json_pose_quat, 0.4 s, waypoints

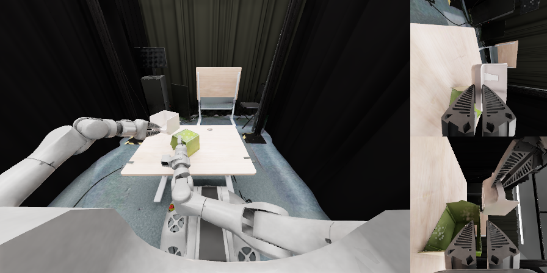R 379 186 126, 98 20 1, -1 1 100, 35. L 401 318 187, 80 -36 -48, 43 -21 88, 20. Base. Camera -238 24 554, 84 0 -55, 0 -100 0
{"right": {"position": [0.379, 0.186, 0.126], "rotation": [0.451, 0.445, 0.547, 0.547], "gripper": 0.035}, "left": {"position": [0.401, 0.318, 0.187], "rotation": [0.427, 0.725, 0.462, 0.279], "gripper": 0.020}, "base": [0.000, 0.000, 0.000]}

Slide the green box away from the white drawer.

{"right": {"position": [0.398, 0.189, 0.126], "rotation": [0.452, 0.447, 0.545, 0.547], "gripper": 0.000}, "left": {"position": [0.407, 0.340, 0.187], "rotation": [0.421, 0.712, 0.480, 0.292], "gripper": 0.000}}
